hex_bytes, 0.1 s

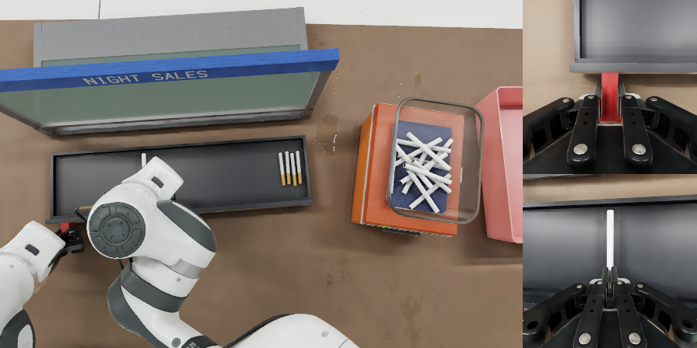R -225 825 88, -17 96 24, 98 15 8, 7. L -383 833 2, -3 94 34, 100 0 8, 18. Camera 877, 2 99 15, 100 -2 0

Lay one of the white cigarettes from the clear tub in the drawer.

7F17FE81B800800800FFF800800800800800800FFF
